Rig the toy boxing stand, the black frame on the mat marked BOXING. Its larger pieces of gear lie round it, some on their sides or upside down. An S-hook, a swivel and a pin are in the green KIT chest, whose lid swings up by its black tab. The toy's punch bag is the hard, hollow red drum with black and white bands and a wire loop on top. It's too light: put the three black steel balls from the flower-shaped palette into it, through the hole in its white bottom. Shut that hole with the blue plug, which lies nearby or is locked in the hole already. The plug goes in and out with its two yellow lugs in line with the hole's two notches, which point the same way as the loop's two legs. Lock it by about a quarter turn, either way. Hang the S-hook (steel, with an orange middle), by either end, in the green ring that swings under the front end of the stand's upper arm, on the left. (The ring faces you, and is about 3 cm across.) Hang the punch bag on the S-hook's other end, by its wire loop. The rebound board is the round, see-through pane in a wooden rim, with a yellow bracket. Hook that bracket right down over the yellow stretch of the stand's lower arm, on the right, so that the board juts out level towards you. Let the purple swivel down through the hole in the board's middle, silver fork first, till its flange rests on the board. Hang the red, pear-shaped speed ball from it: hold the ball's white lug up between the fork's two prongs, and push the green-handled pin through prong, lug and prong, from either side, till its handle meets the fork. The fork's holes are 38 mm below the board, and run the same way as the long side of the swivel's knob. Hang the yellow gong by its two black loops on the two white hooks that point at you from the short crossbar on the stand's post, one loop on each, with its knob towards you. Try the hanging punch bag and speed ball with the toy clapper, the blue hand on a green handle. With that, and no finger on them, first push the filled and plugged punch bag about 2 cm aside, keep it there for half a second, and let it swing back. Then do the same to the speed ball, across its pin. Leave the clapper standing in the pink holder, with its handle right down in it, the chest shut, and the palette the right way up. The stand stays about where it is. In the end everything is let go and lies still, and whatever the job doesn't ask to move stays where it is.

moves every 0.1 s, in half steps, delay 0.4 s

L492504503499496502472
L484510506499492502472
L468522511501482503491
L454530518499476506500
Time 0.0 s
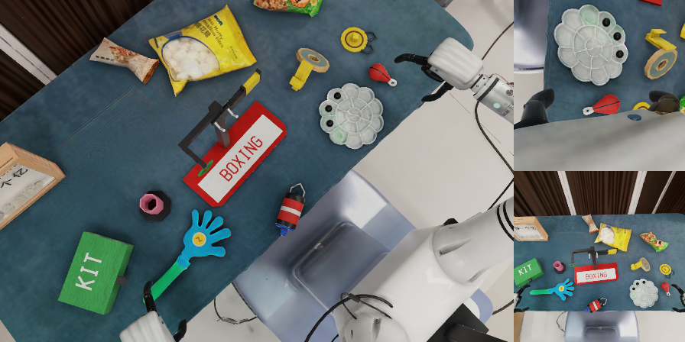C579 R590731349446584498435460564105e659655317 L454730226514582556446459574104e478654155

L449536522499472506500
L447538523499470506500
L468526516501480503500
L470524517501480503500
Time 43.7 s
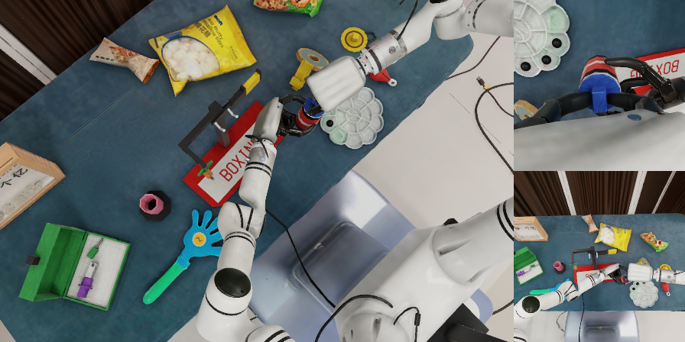C579 R534726332478597492426478437014e613649336 L532738330596519519479512597050e488671234

hold
R497496501
R497496501
R497496501
R497496501
hold
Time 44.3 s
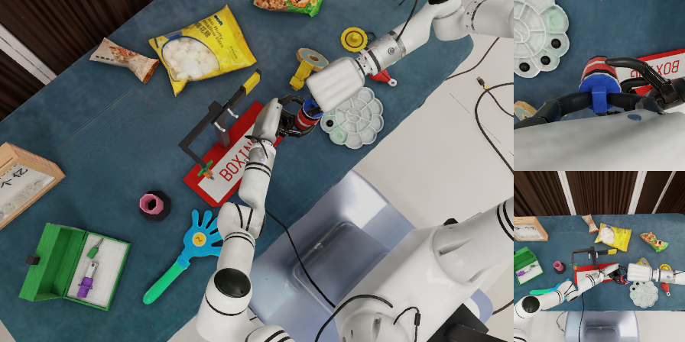C579 R534726332478597492426478437014e613649336 L531738330596520519479512597050e488671234

hold
R498498499498512499491
R500498500496522498491
R501498503493526497491
R501498503493526497491
R502502501497516496491 L504496502
L504496502
L504496502
L504496502
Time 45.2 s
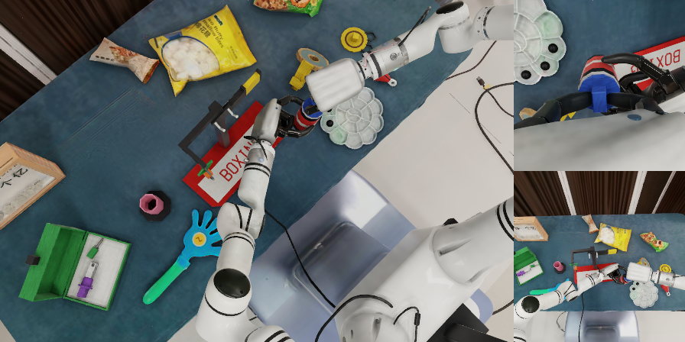C579 R533726331477597493419477447014e617646336 L531739330596520519478513597050e488671234

L502498501
hold
R502496501
R504490502
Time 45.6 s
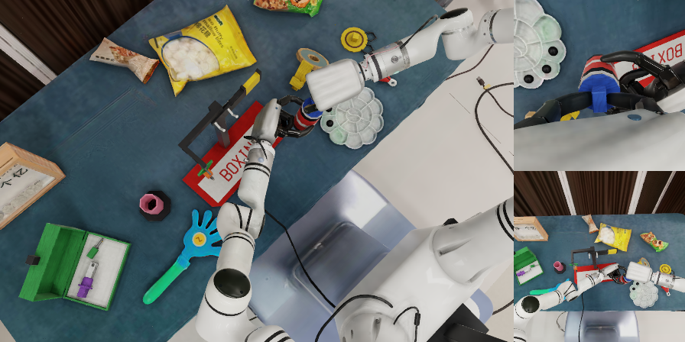C579 R533725332478597493415477453014e620644336 L531739330596520519478513597050e488671234

R502490501
R502490501
R502488501
R500492500
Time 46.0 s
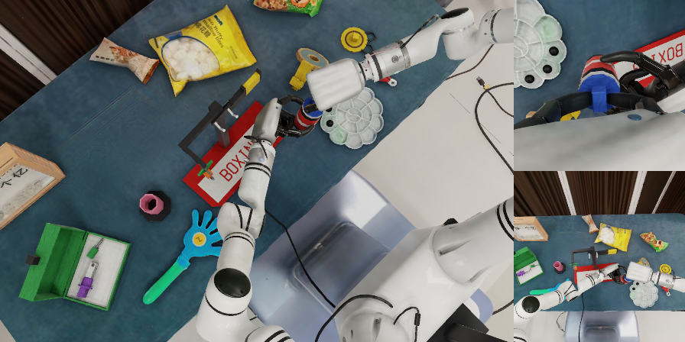C579 R533725332478597493415478453014e620644336 L531738330596520519478513597050e488671234

R500490500
R502488501
R501490503
R500492500
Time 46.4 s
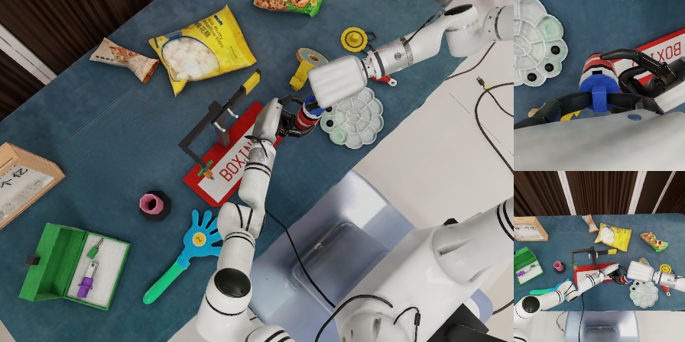C579 R534723332478597493415478453014e621642336 L531738330596520519479512597050e488671234

R502490501
R502490501
R500496500
hold
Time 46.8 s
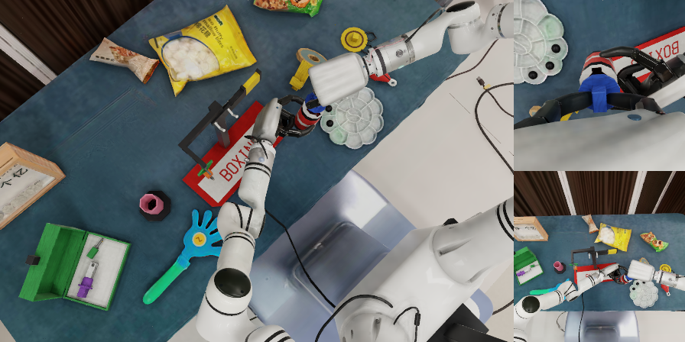C579 R534721333478597493415478453014e621640335 L531738330596520519478512597050e488671234

hold
hold
R506500487500496500491
R512500479
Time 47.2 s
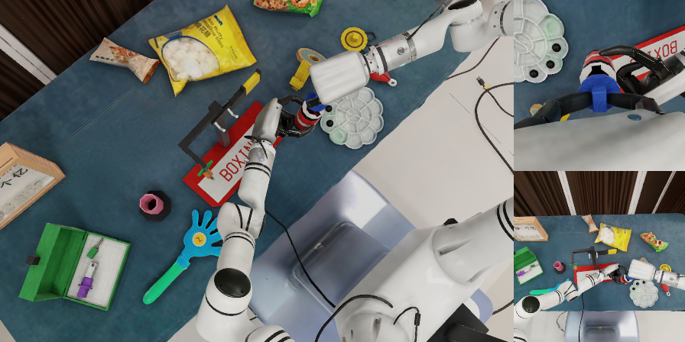C579 R534719333478597493415477453014e621639335 L531738330596520519478512597050e488671234

R523506458502492496491
R531514444501490494491
R525512461500492496491
R520530472501496494491
R518546462503494493491
R519550456501494494491
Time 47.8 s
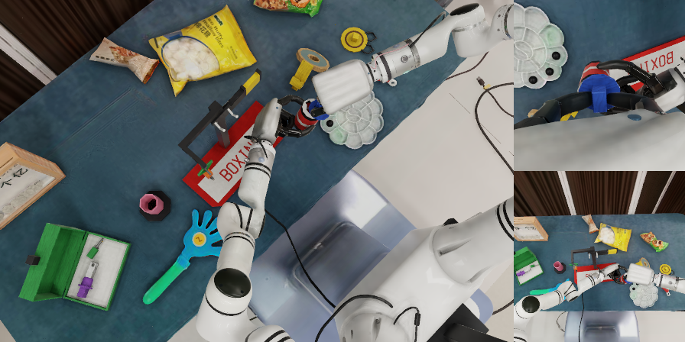C579 R536719326479597492417478449014e622637335 L531738330596520519478512597050e488671234

R507556468503496495491
R497566474506496492491
R494558480503496493491
R501558479508494493491
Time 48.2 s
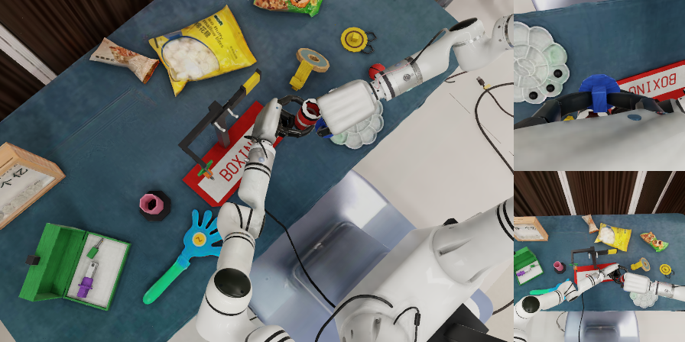C579 R539724319482598493419481445014e623638335 L531738330596520519478512597050e488671234

R509560476512492493491
R513556473508492493491
R509532486504496495491
R504528491504498495491
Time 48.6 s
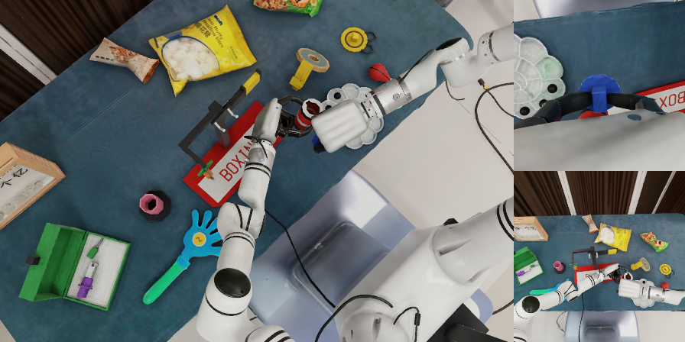C579 R539737314487599497420487441014e620646336 L531738330596520519478512597050e488671234

R501530489504498495491
R497530488
R496524494502500496491
R499520493502498496491
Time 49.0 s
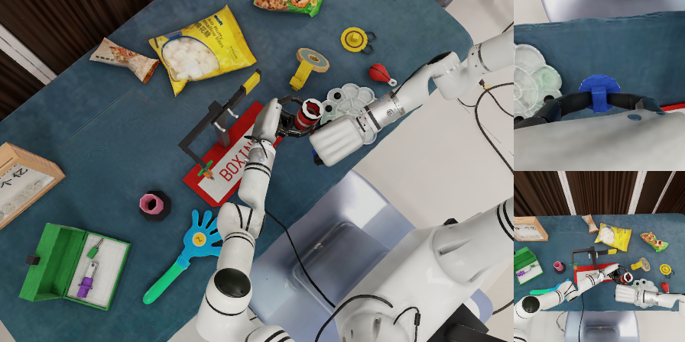C579 R540746310490599502422494437014e618650336 L531738330596520519478512597050e488671234

R499516493504498497491
R501516494
R499514493501500498491
R498516495502498496491
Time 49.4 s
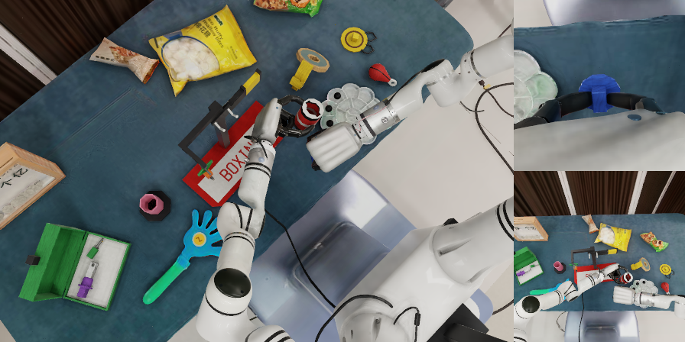C579 R540751308493600504423497437014e617654336 L531738330596520519478512597050e488671234

R499514497
R502508496
R504506497
R504504497
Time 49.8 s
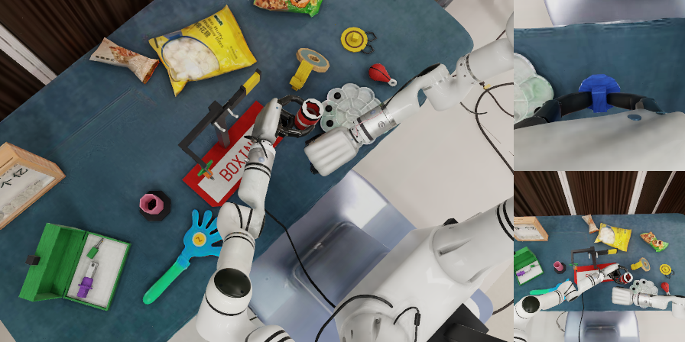C579 R539753307494600505423499436014e616655336 L531738330596520519478512597050e488671234

R503504499
R503504499
R503504499
hold
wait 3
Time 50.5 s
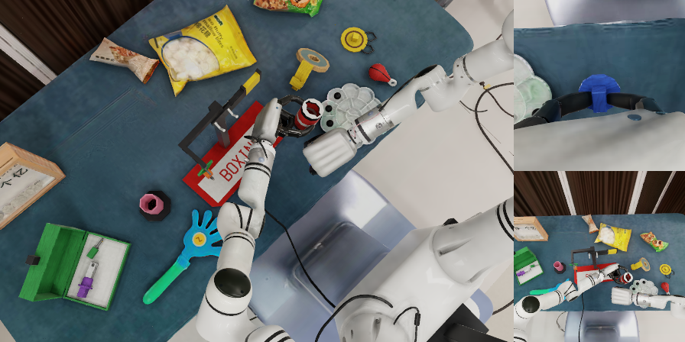C579 R539755307495600506423500436014e615656336 L531738330596520519478512597050e488671234

R500510500501502503491
R502520501
R502520501
R500516500499502502491
R503514499
R502514501
R502512501500502500491
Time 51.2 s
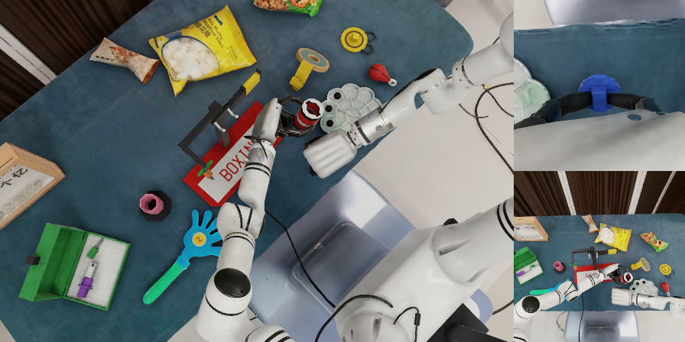C579 R539757307494600507423500436014e615659335 L531738330596520519478512597050e488671234

R503512499
R502512501
R499506502
hold
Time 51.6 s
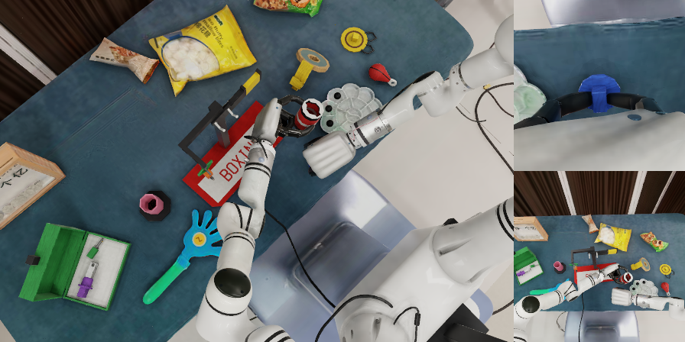C579 R539760307493600506423499437014e615662335 L531738330596520519478512597050e488671234

hold
hold
R500500500500502500529
R500500500500502500529
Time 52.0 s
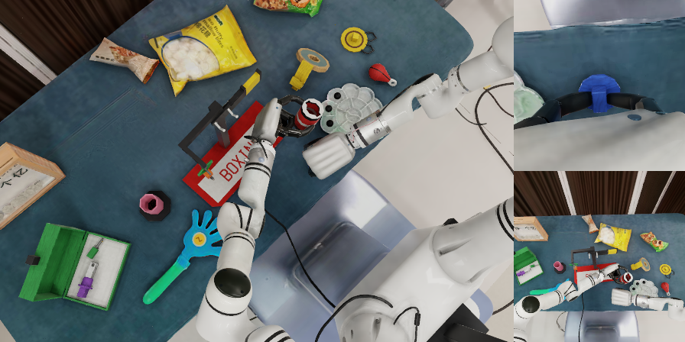C579 R539762307494600506422499437014e615663334 L531738330596520519478512597050e488671234

R500500500500500500516
R500498500500500500505
hold
hold
hold
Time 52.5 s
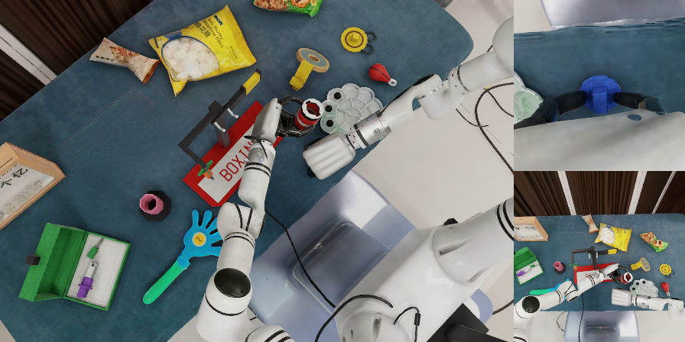C579 R540762307494600506422499437030e615664334 L531738330596520519478512597050e488671234

R499492502
R500484500
R504466502
R509452504500502500500
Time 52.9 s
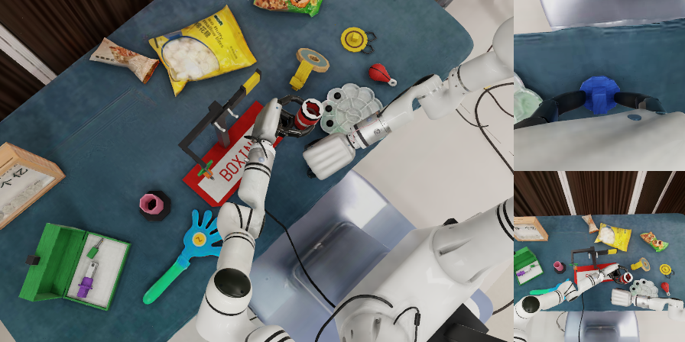C579 R540762307494600506422499437031e615663334 L531738330596520519478512597050e488671234

R528446520494514495487
R548446534489526490487
R549454550488532488495
R543458554487532489500
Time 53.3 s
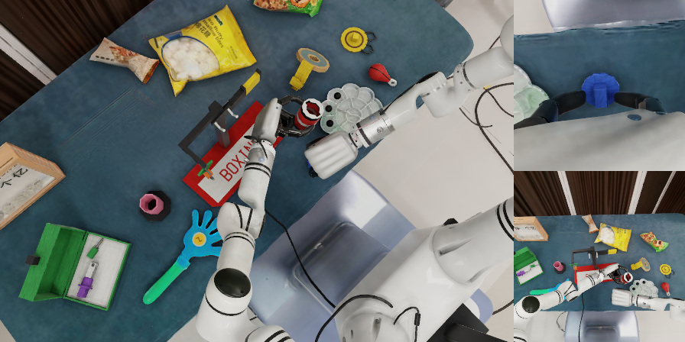C579 R540757307494600506422499438031e617659335 L531738330596520519478512597050e488671234

R534466559491532491500
R529472559492534489500
R523478558492536489500
R520480556494536490500
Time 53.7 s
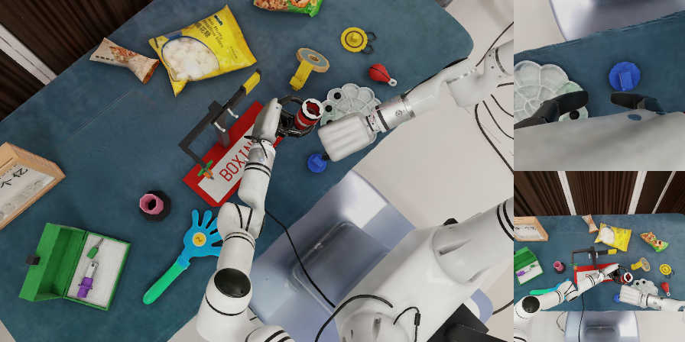C579 R549746314501600498412500453024e625647335 L531738330596520519478512597050e488671234

R517488553495536491500
R514492553497536492500
R510498545498532495500
R503502539500528496500
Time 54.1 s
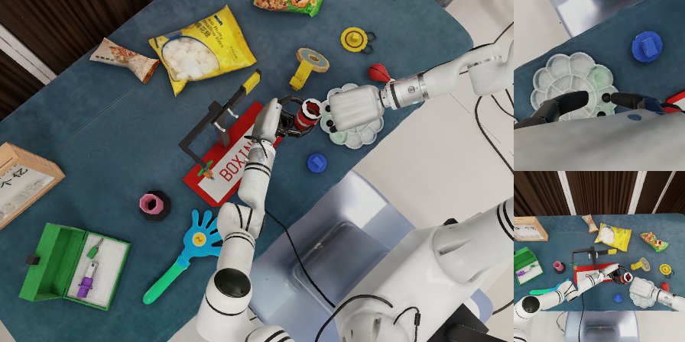C579 R554741326507599491403504476024e631639333 L531738330596520519478512597050e488671234

R500508529497526496500
R496512522496524498500
R496518522499526502500
R494522526501528503500
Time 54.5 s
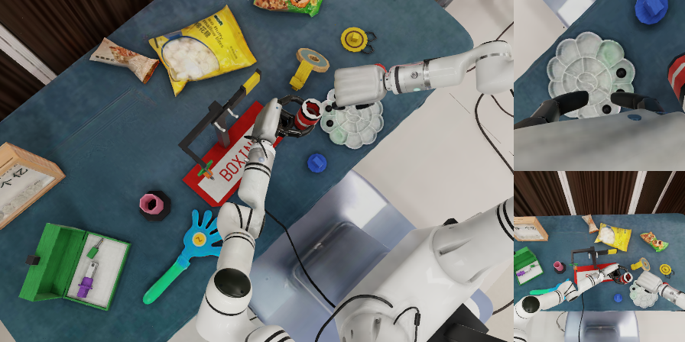C579 R556739337509599490400509499024e636637331 L531738330596520519478512597050e488671234

R494526526501530503500
R495524524505526504500
R498524517504520506500
R498514508503512504500
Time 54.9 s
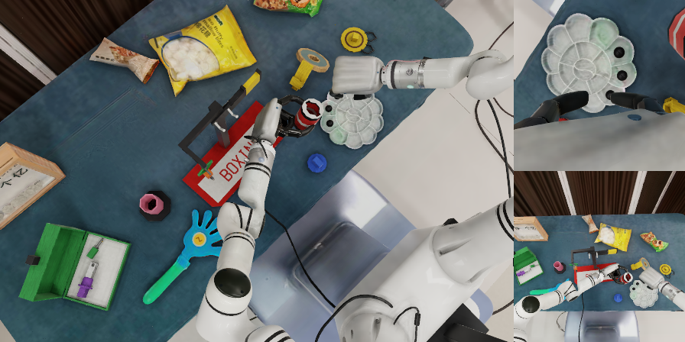C579 R556742344508599491402510516024e637641332 L531738330596520519478512597050e488671234

R502512510504510502500
R498514508503510504500
R499516506503510504500
R503514508504510502500
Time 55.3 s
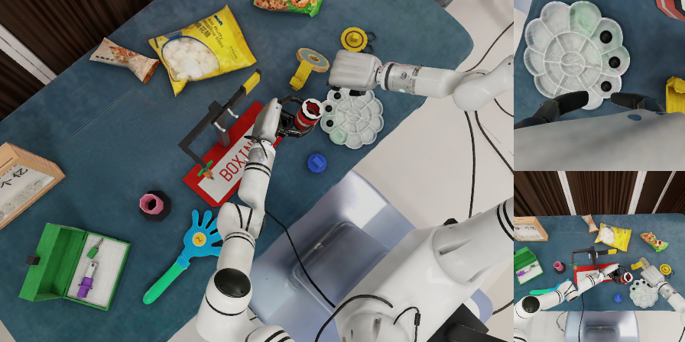C579 R555746349504600494405506532024e632647334 L531738330596520519478512597050e488671234

R502512510504510502500
R502512510504510502500
R503512508504508502500
R503510504
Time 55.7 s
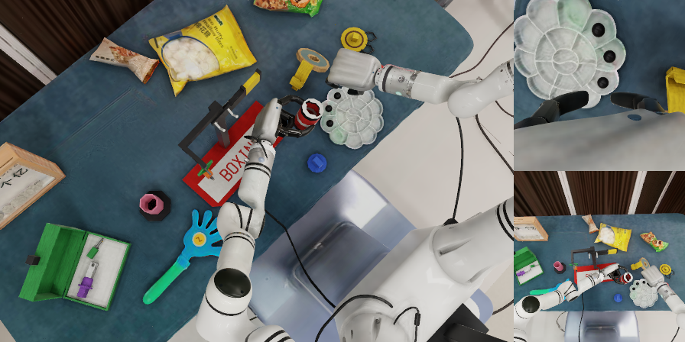C579 R554748351501600496407503538024e631650334 L531738330596520519478512597050e488671234

R503506499
R503504499
R503504499
R504504497
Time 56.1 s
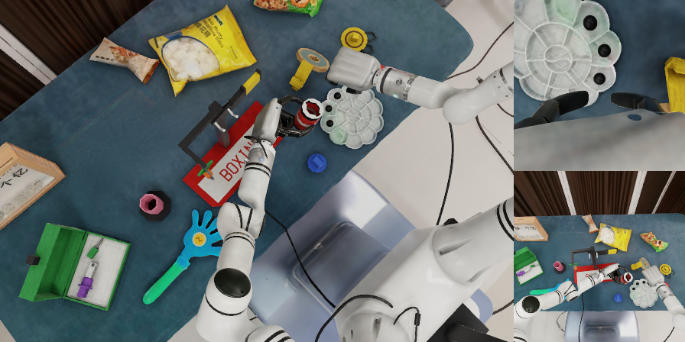C579 R554750353500600499410500544024e630655334 L531738330596520519478512597050e488671234

R504502497
hold
hold
hold
hold
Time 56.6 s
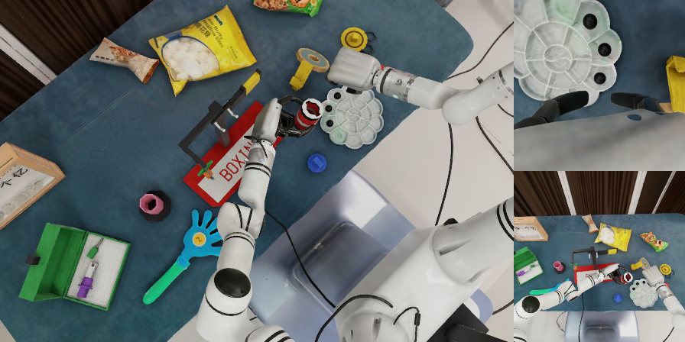C579 R555750353500600499410500544024e630655334 L531738330596520519478512597050e488671234

R500508500
R500514500
R498530499
R497542501
R499544497
R499540497
R499534497
